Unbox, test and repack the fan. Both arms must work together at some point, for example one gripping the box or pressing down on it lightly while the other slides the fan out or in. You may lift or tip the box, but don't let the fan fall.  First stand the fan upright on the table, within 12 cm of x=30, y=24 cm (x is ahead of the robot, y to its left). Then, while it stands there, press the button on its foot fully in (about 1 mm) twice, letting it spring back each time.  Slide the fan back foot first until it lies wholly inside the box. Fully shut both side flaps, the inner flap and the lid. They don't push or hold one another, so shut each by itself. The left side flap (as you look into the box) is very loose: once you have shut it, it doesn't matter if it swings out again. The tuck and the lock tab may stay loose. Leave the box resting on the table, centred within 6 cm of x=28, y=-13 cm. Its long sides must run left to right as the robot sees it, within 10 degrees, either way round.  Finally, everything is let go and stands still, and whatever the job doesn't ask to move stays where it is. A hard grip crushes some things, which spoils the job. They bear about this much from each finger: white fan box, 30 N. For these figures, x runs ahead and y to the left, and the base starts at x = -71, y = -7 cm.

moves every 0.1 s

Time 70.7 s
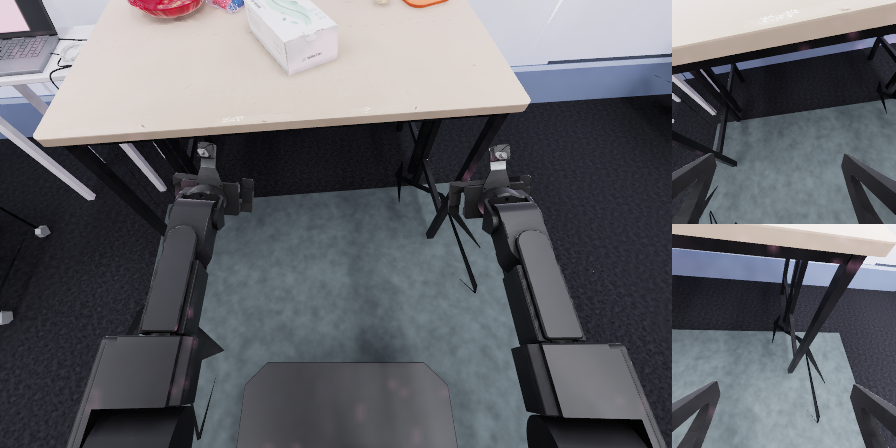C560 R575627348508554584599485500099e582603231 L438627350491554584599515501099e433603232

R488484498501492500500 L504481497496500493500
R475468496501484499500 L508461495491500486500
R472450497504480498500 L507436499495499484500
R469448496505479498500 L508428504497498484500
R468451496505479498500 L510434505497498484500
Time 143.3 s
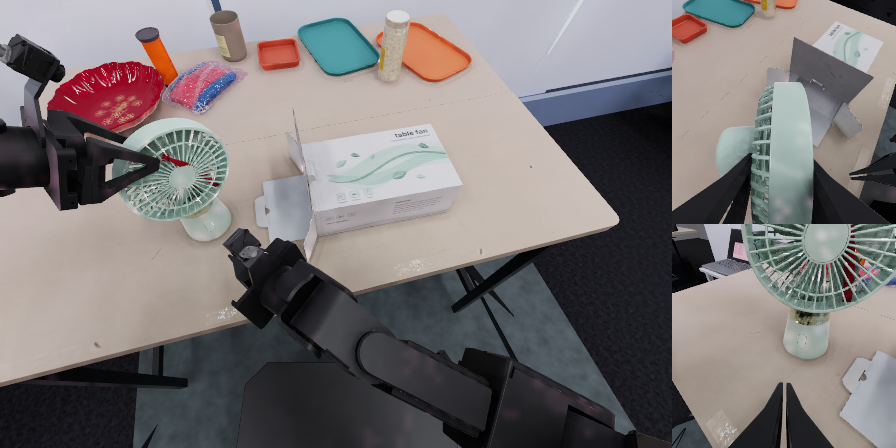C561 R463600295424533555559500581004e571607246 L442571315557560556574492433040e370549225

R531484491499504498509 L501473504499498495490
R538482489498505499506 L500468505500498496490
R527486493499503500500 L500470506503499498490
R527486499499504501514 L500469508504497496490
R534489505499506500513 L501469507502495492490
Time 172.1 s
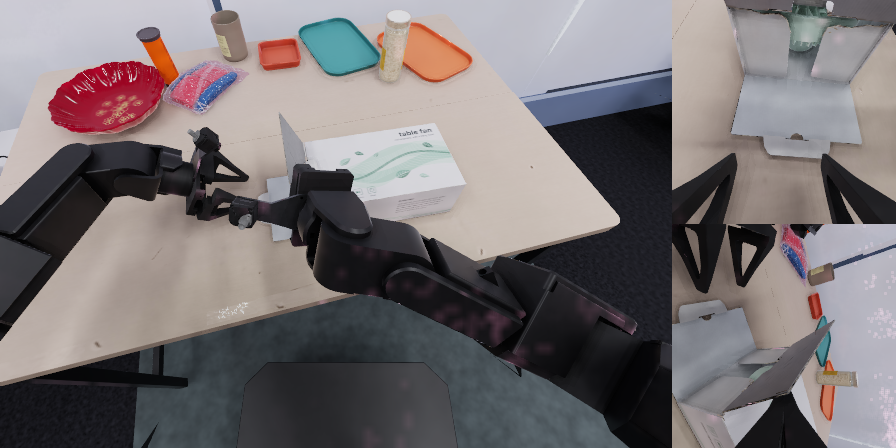C561 R486589321466541585518414549000e577596271 L459614333579559518525497403066e391573259

R481531494497500497500e483511489 L512504495506505499500
R487537493496500498500e490512484 L512504494501502499500
R494541497 L513503492
R499539499497500497500 L513502492500502497500
R508540498497500496500 L513502492499502497500
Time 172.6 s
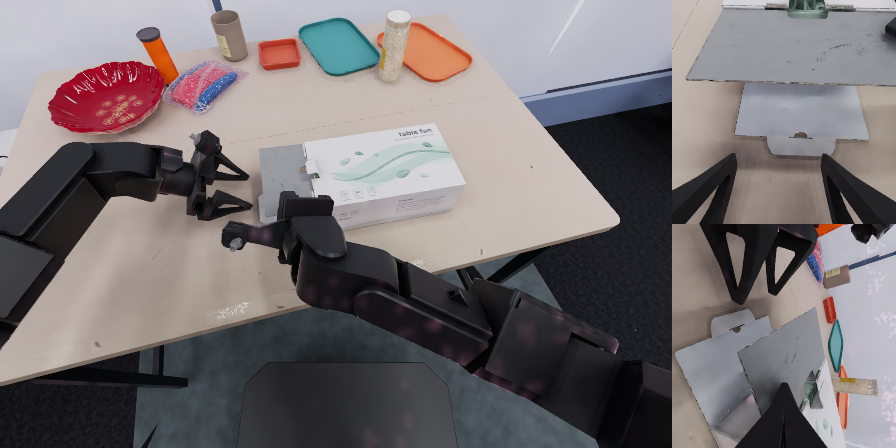C561 R481601320465542584519415550000e574599266 L459615333579559519523500403066e392574259

R518538502499500497500 L512503492499502498500
R519537501498501496500 L510502494
R515522485497501495500 L515503498
R511506471498501496500 L521502502
R509495461 L528502503
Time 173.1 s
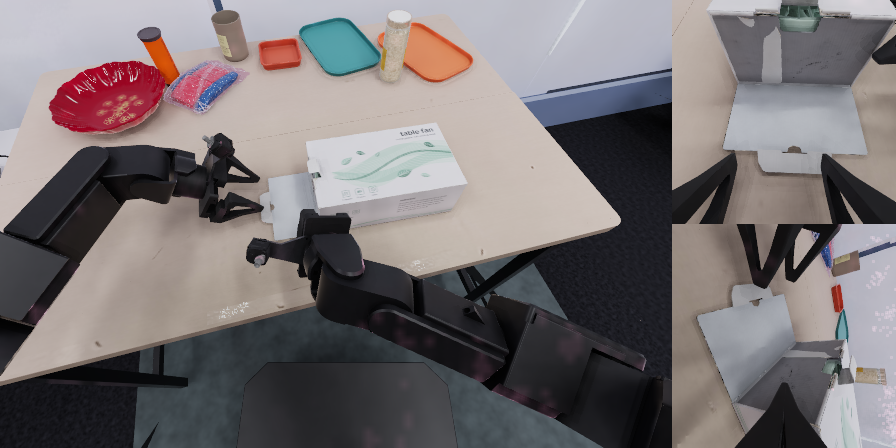C561 R488608318469544584517415550000e579600262 L464616333579558519523500403066e394576259

R503494470 L521500501
R513492485499500501500 L519499502
R528490497499504499500 L520499505
R536487499499505499500 L527498506
R524489501500503500500 L521496505
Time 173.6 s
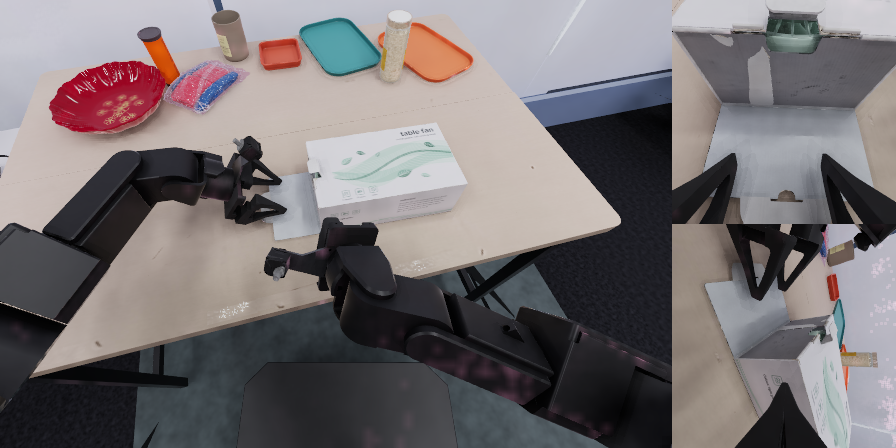C561 R497602311472544585518415550000e587599258 L475618333580558517522498403066e400580262

R523489501500503501500 L518494506
R528489502499504500500e519496491 L517496508
R537486505500506500500 L524496507
R525491502500504501500 L519496506
R516495513500502500500 L512496505
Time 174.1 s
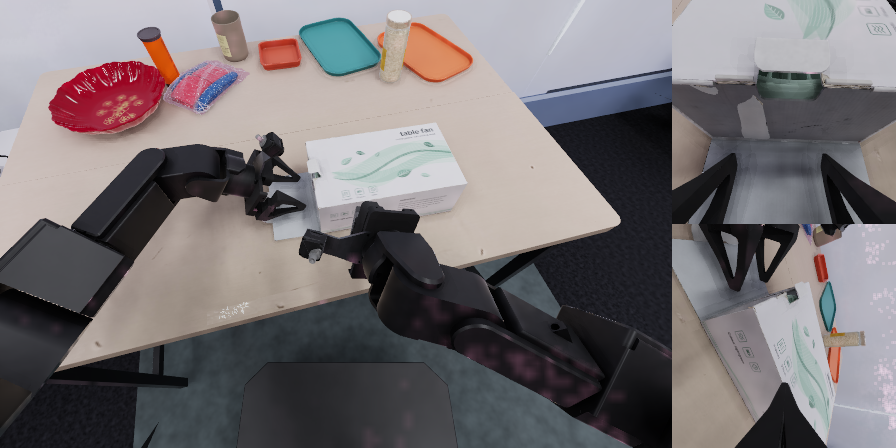C561 R509596313477543587522415548000e595596256 L483617335581557517522498403066e404582265

R512499526 L508496506
R515497536501503498500 L510496506
R513508534501504497500 L513496506
R507520524499502498500 L514497506
R505526513498502497500 L509497506
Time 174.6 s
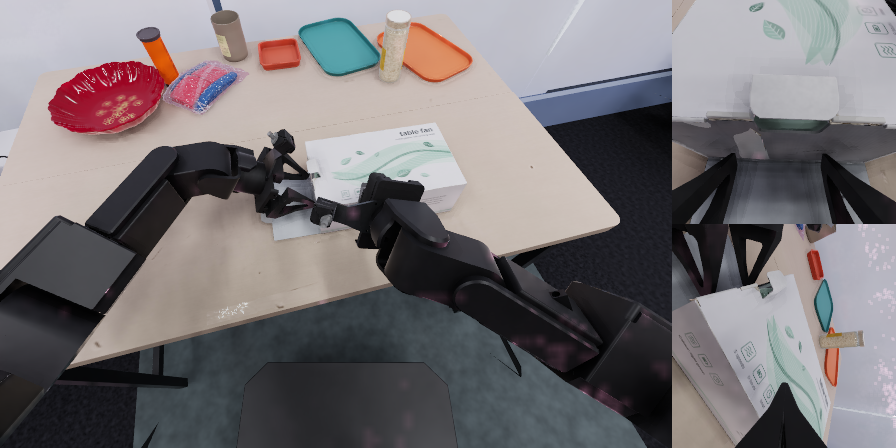C561 R512596324476543587524415548000e597594260 L488617336581557517522498403066e407583267

R506525507498502497500 L504498505
R504523503 L487499500501500501513
R504525500498501498500 L473499495501500501513
R504523499498501498500 L468500494501500502509
R504518499497501497500 L460503493500499503512
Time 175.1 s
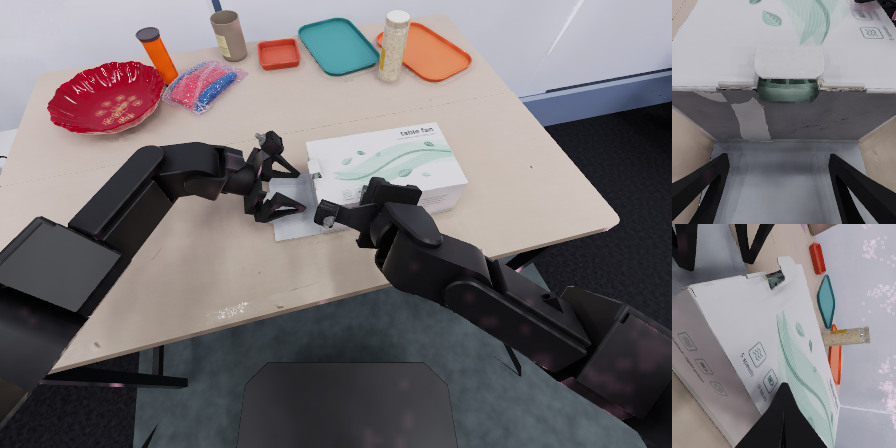C561 R512600326477542588525415547000e597594259 L483616335581557517521499402078e404582265

R503513499498501497500 L464501491500499501511
R502511499 L465501492500499501507
R502511499 L475501496
R502511498 L480501498500498502511
R502510498 L480500497500499501511
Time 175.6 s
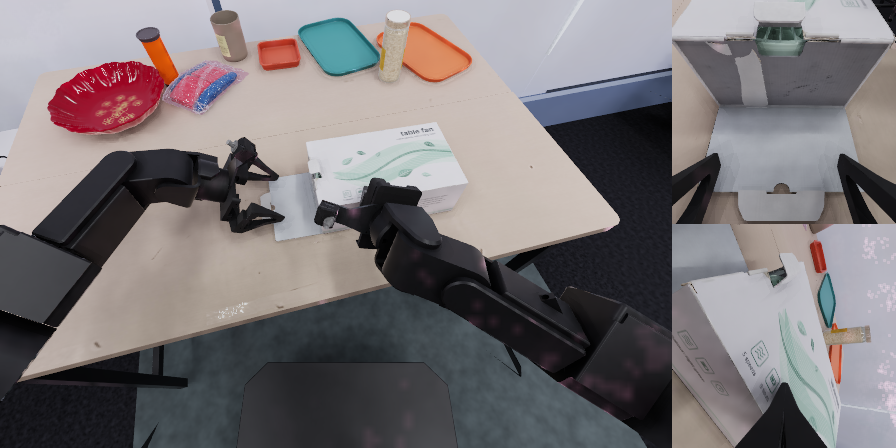C561 R513601326478542588525415547000e597594259 L473616331581556516521499402095e397579261

R502510499 L477501496500499502507
R502510499 L478501498
R502509499 L483501498
R502509499 L484501497
R502508499 L484500498
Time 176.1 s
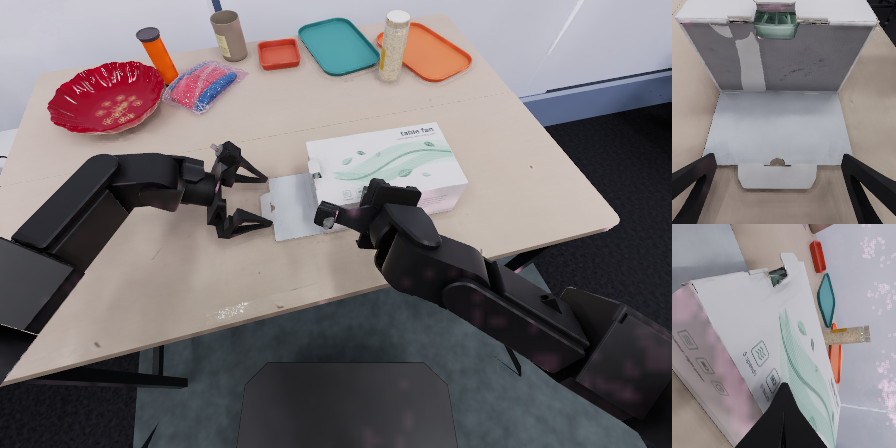C561 R513601326478542588524415546000e597594259 L468616329581556517521499402098e395577258

R502508499 L483500499
R502508499 L484501499
R502508499 L487502499
R502508499 L489502500
R502508499 L490502500
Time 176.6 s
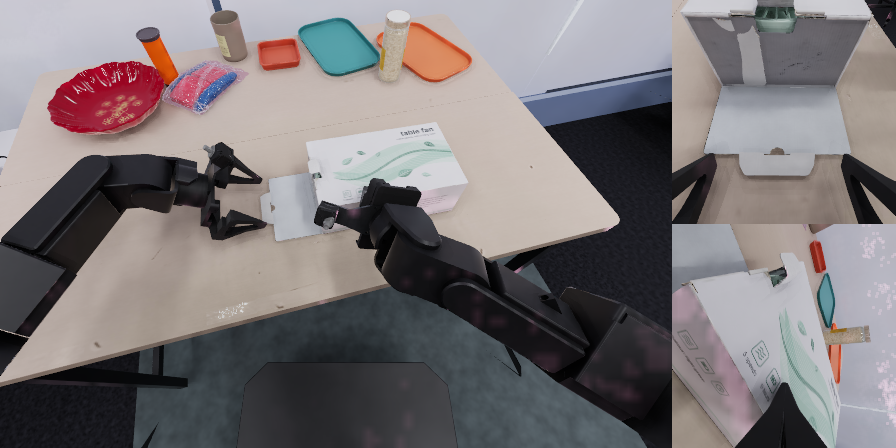C561 R513601326478542588524415546000e597594259 L466616329581556517521499402098e393576257

R502508499 L490501501
R502508499 L490501501
R502508499 L490501501
R502508499 L493501501
R502508499 L497501500
R502508499
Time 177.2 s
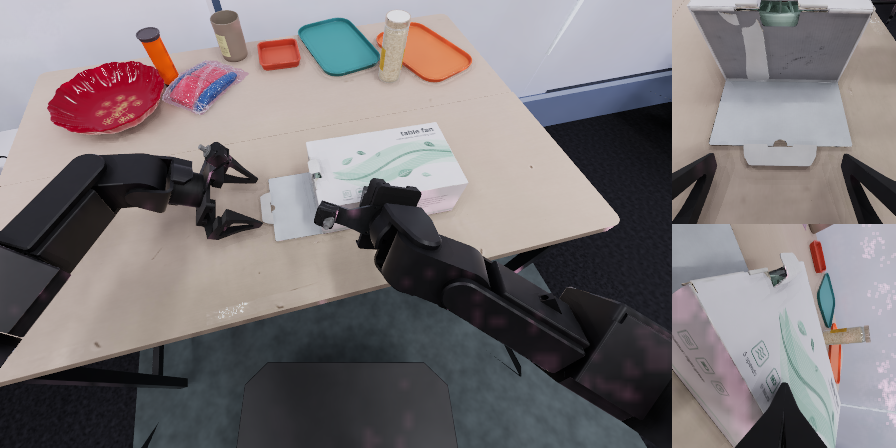C561 R513601326478542588524415546000e597594259 L464616329580557517522499402098e393576257

R502508499
R502508499
R502508499
R502508499
R502508499
R502508499 L504506501
R502508499 L509511502500499500500
R502508499 L513513502499498499495
R502508499 L517514502499499498495
R502508499 L514513501499500498494
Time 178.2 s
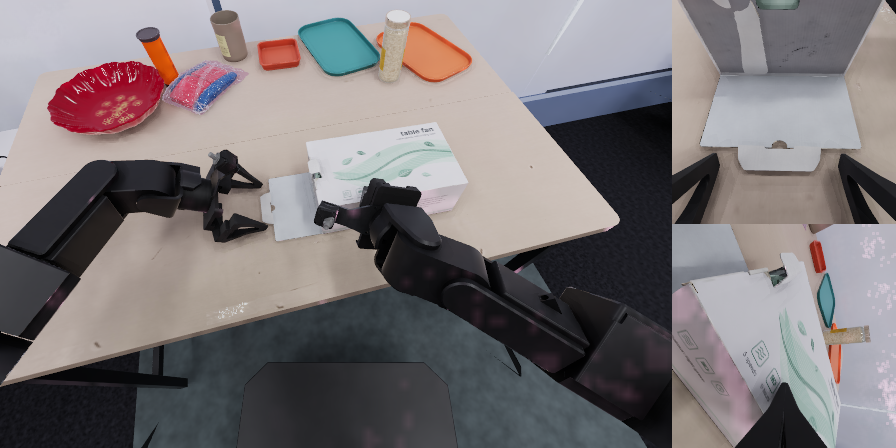C561 R513601326478542588524415546000e597594259 L466620329579558519522501403093e394578257

R502508499 L509513502
R502508499 L506510501499499499492
R502508499 L506506500499499498492
R502508499 L507504500499500498492
R502508499 L506503501499500499494
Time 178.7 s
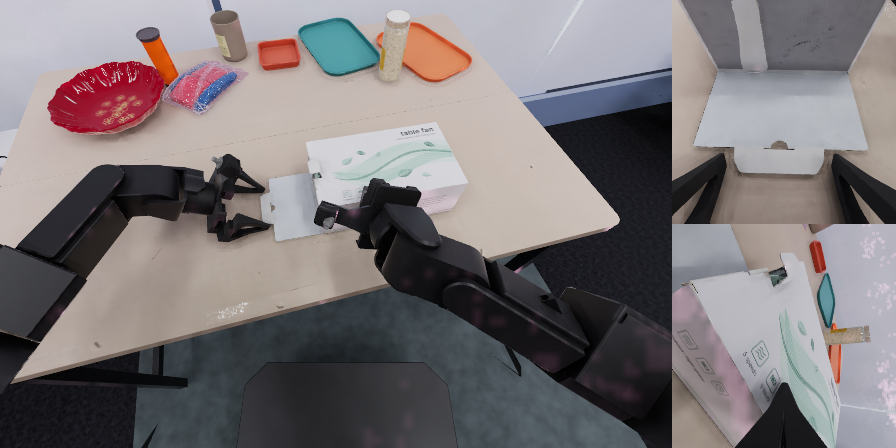C561 R513601326478542588524415546000e597594259 L466622329579558519523501403082e395579257

R502508499 L506503501
R502508499 L506503501
R502508499 L506503501
R502508499 L503503501
R502508499 L502502500
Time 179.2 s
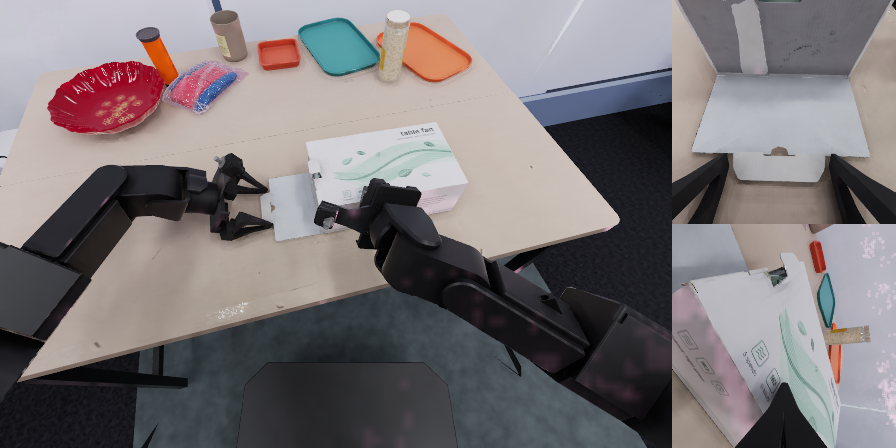C561 R513601326478542588524415546000e597594259 L467622330580557519523500403079e396579257

R502508499 L501502500499500500495
R502508499 L501502500499500500495
R502508499 L501502501500500500492
R502508499 L501501500500500500492
R502508499 L501502500500501500493
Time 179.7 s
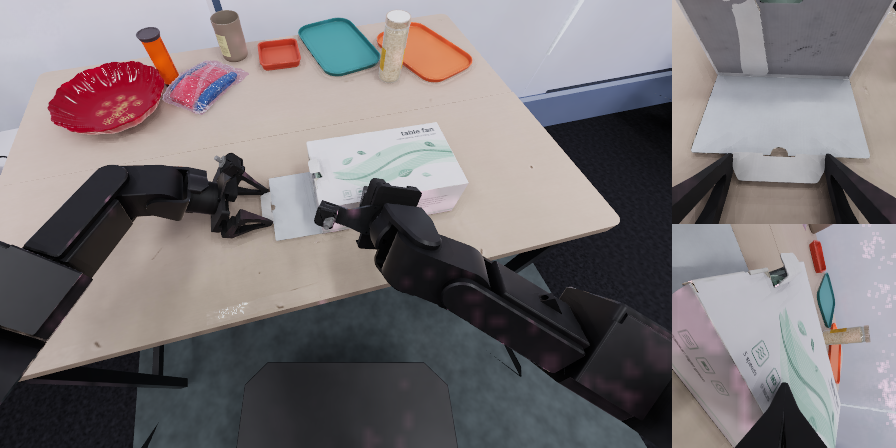C561 R513601326478542588525415546000e597594259 L467622330580556519523500403071e396580257

R502508499 L500501499500500501495
R501508499 L500502500500500501495
R501508499 L500501499500500500495
R501508499 L500502499500500500506
R501508499
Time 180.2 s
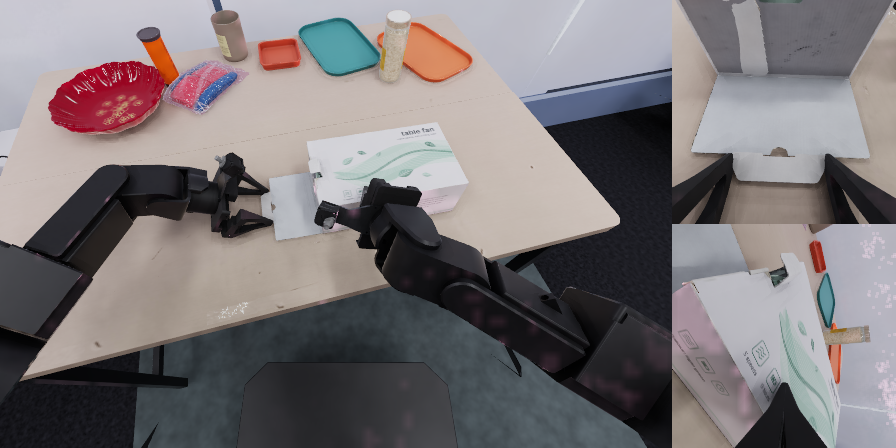C561 R513601326478542588525415546000e597594259 L468622330580556519523500403071e396580257

R501508499 L500493499
R501508499 L499484499
R501508499 L501474500
R501508499 L503464500
R501508499 L508459500503503500500
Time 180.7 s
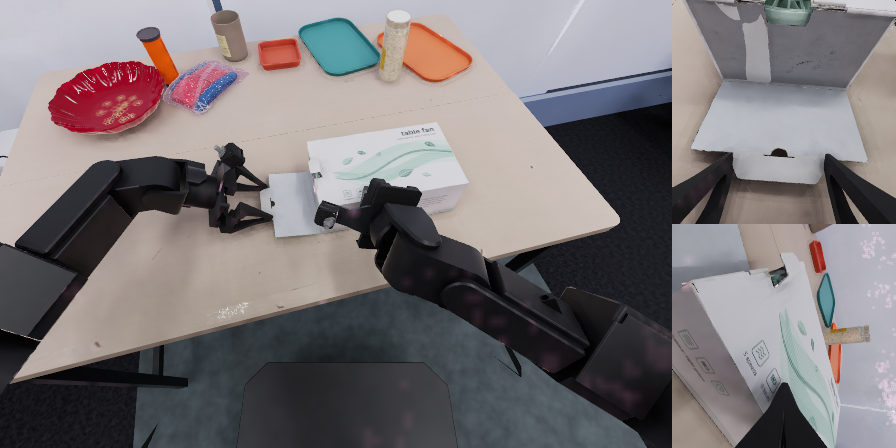C561 R513601326478542588525415546000e597594259 L468617330579559519526496404070e395578257

R501508499 L512457502504503500500
R501508499 L518459504505503499500
R501508499 L523462504505503499500
R501508499 L528467505504503499500
R501508498 L531470506504503497500
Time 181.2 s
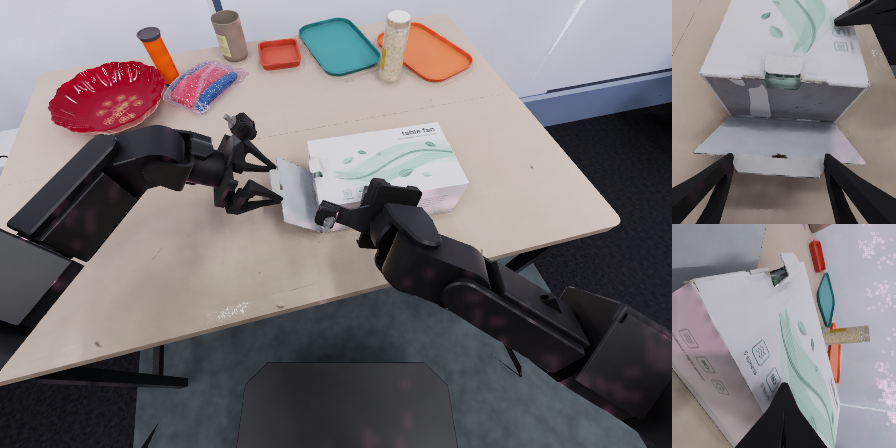C561 R513601326479541588524415546000e597594259 L476605332578560519525498403070e395576262

R501508498 L526476504504503497500
R500508498 L522484502502502498500
R500508498 L519488502
R500508498 L520489502502502498500
R500508498 L518491501
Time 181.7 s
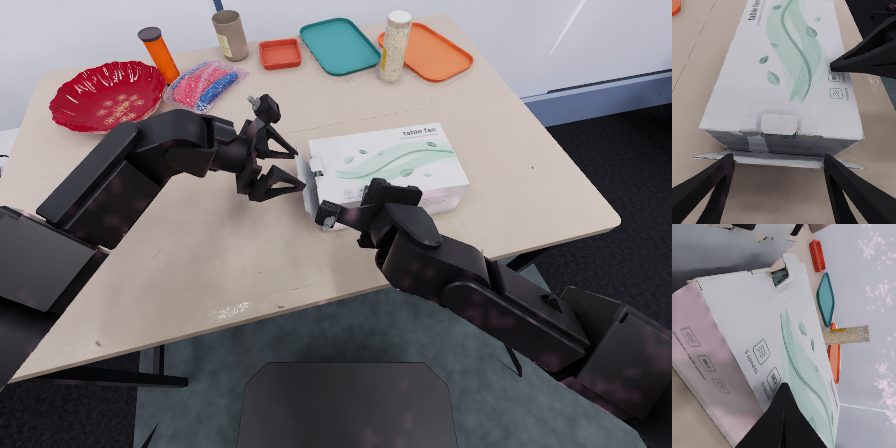C561 R513601327479541589524415546000e597594259 L485600334580558519524499403070e400577267

R500508498 L513494500
R500508498 L511495499
R500508498 L508495499
R500508498 L507496499
R500508498 L508496499
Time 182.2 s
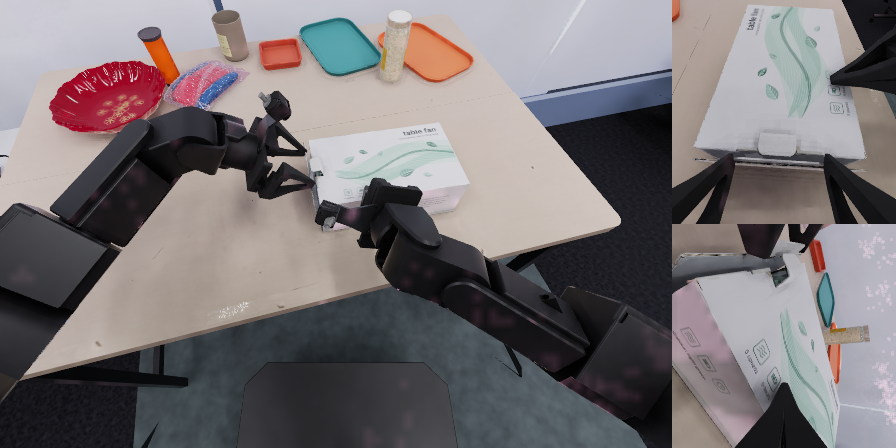C561 R513601327479541589524415546000e597594259 L489599335580557519524498403070e402578268

R500508498 L509496500
R500508498 L509497499
R500508498 L505497499
R500508498 L502497498
R500508498 L502497498
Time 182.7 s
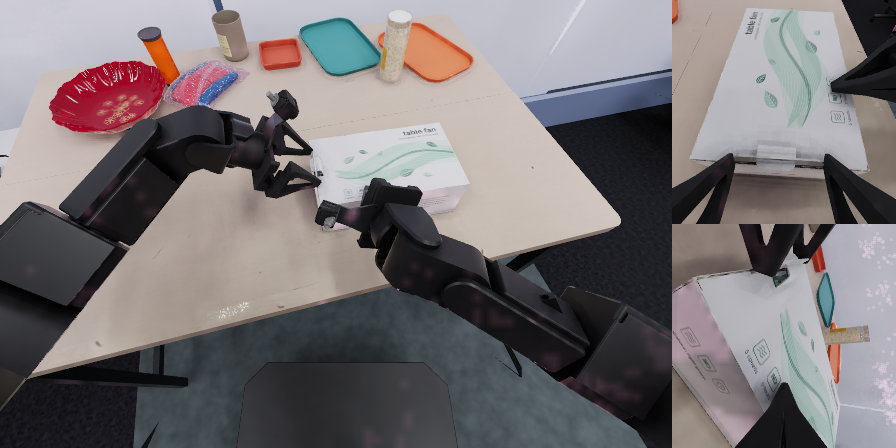C561 R513601327479541589524415546000e597594259 L491599335580557519524499403070e404579269

R500508498 L502497498
R500508498 L502497498
R500508498 L502497498
R500508498 L502497498
R500508498 L501498499
R500508498 L500498499
R500508498 L500498499
R500508498
R500508498
R500508498
R500508498
R499496501 L500499499500500500525
R498485505 L501499500500500500525
R498474508 L499499502500499499516
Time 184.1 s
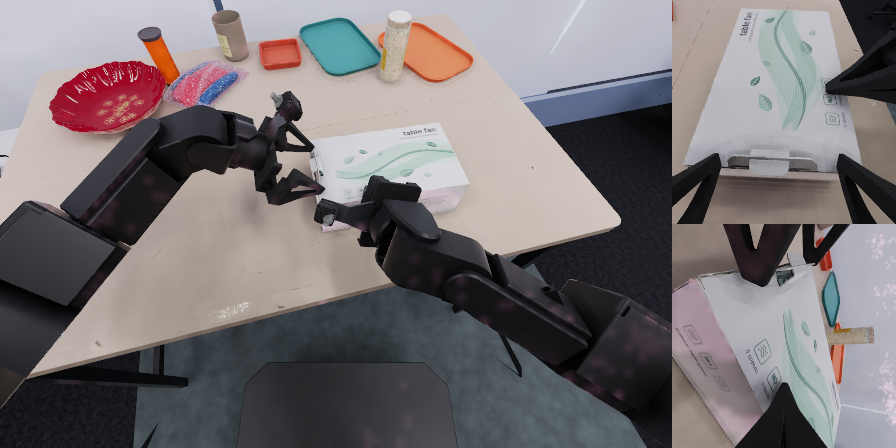C561 R513601327479545587521416549000e597593261 L492599334580558518522499403091e404579270

R497463511 L497499503
R497465499504500504500 L485491501
R497467488506500506500 L475483498
R496475485504499505500 L474483500
R497482483503499504500 L477484501502499501506
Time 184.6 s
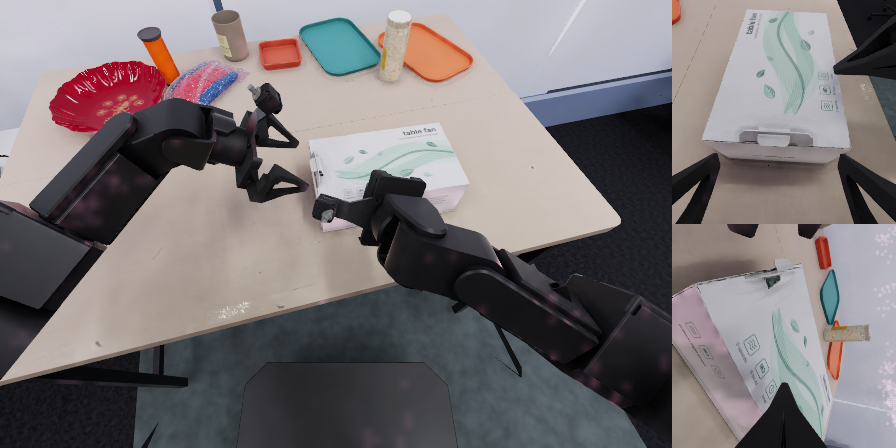C561 R514596324481547586521416550000e597593262 L486595333580557518523498403094e398575267

R500481486504499504500 L483482499501500500506
R499483483503499504500 L480482501
R499484486503499504500 L481484502
R497483492503499504500 L488490502
R498483491503499503500e498505492 L494494502
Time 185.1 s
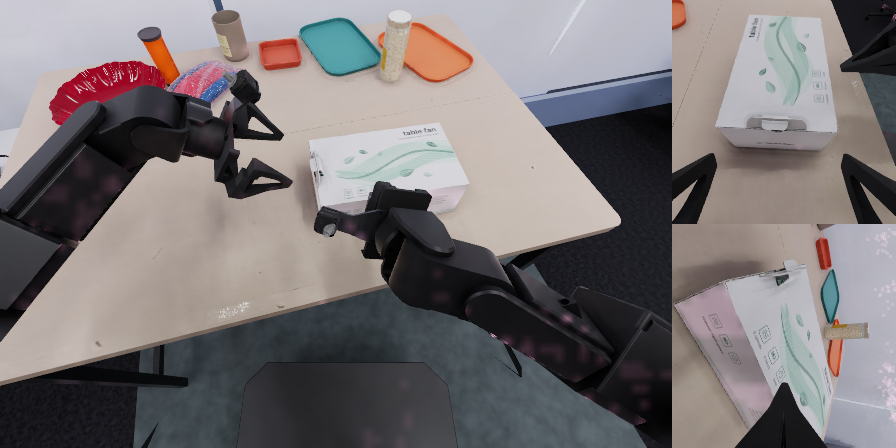C561 R514596319481547586520416551000e598594259 L480591332580558517522498403098e394571266

R499483490503499503500e498505491 L496495503
R498483489503500505500 L496495503
R499480493504500505500 L496495503
R499481493504500505500 L496495503
R499482492503500505500 L497497502
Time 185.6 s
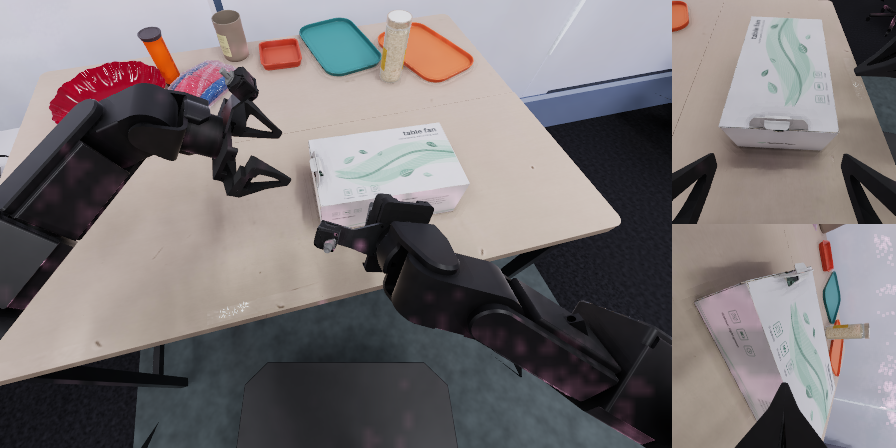C561 R514596314480547586520416551000e598595255 L479590332580558518523499403098e394571266

R499483493503500504500 L498498501
R499482497504500504500
R500483499504500504500
R499484499503500504500
R499484499503500503500
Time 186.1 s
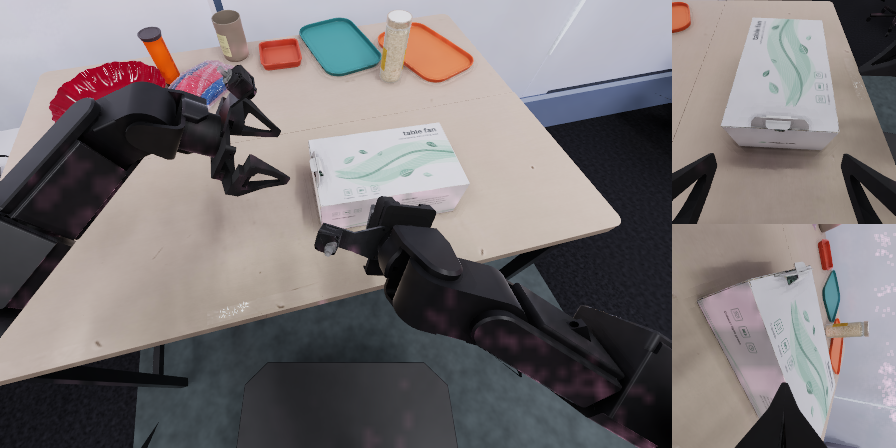C561 R515596313481547586521416551000e598596254 L479589333580557518523499403098e394571266

R499484500503500504500
R498483500503499504500
R499487500502500503500
R500492501e498502498
R500496501
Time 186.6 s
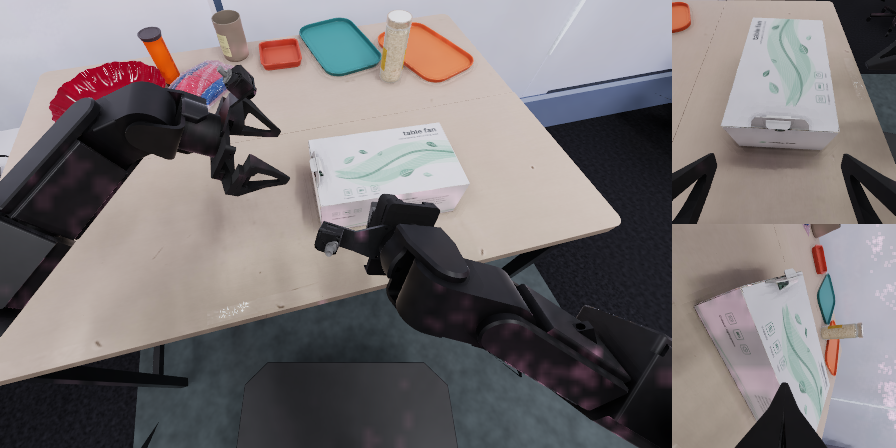C561 R515592313479545587522416549000e598596254 L479589333580557518523499403098e394571266

R500498501
R498499499
hold
hold
hold
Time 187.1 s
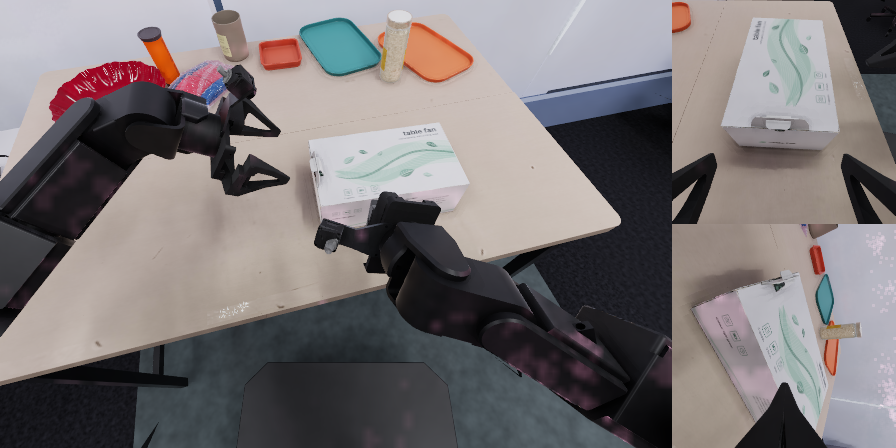C561 R514592313479545587523416549000e597596254 L479589333580557518523499403098e394571266

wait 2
R500500500500500500540
R500501500500500500540
R500501500500500500540
R500501500500500500540
R500500501500500500540
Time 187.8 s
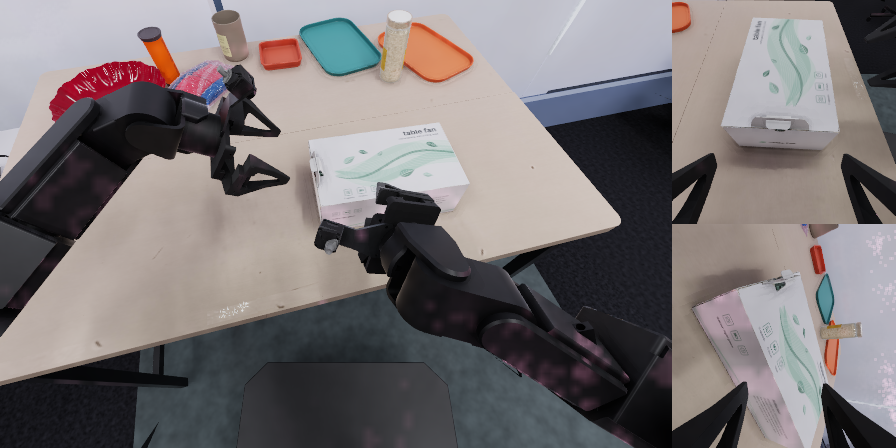C561 R514592313479545587523416549064e597596254 L479589333580557518523499403098e394571266

R500500501500500500540
R500500501501500500528
R500500501501500500514
hold
hold
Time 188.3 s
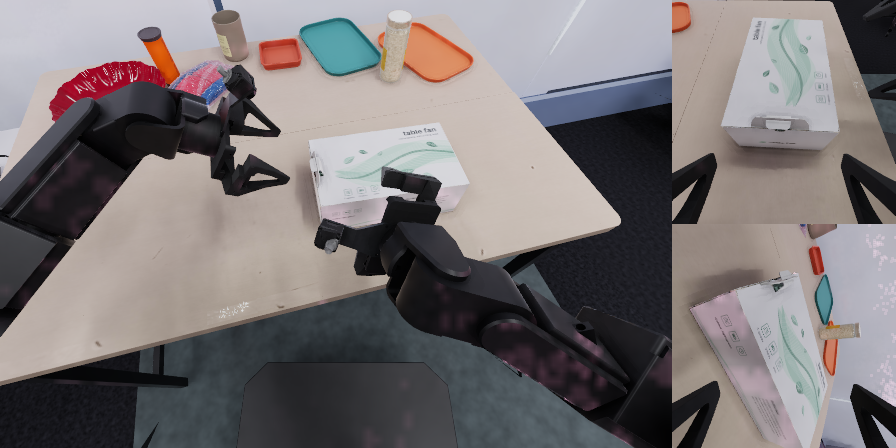C561 R514591313479544587523416548099e597596254 L479589333580557518523499403098e394571266

hold
hold
hold
hold
hold
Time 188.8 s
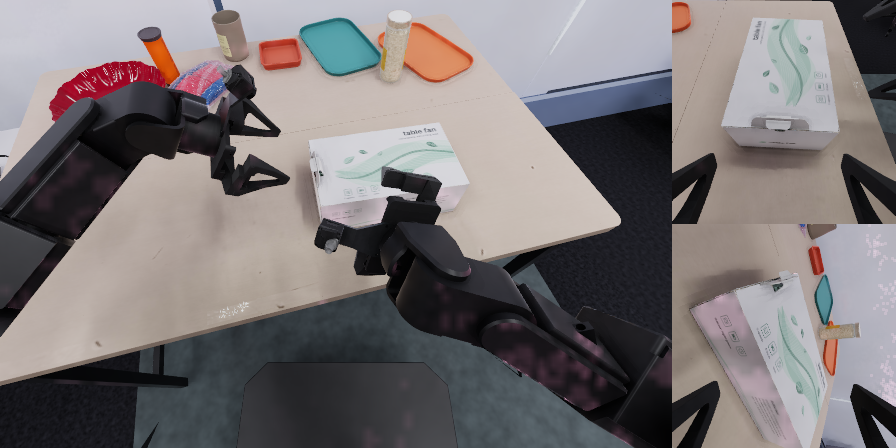C561 R514591313479544587523416548099e597596254 L479589333580557518523499403098e394571266

hold
hold
hold
hold
hold
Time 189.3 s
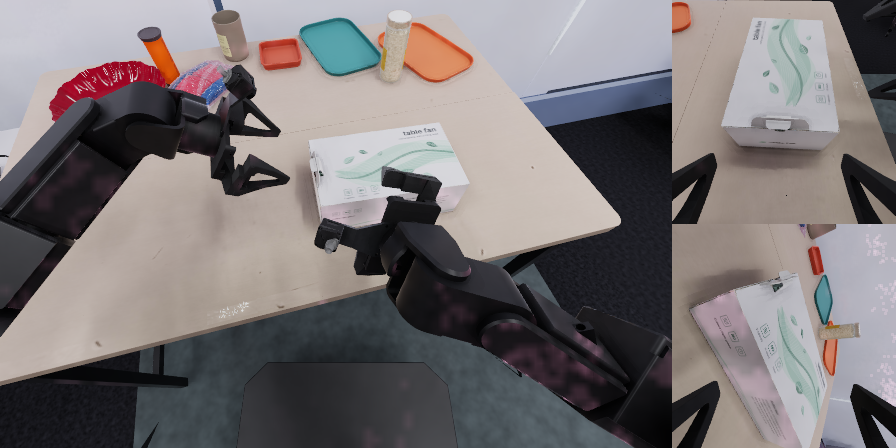C561 R514591313479544587523415548099e597596254 L479589333580557518523499403098e394571266

done
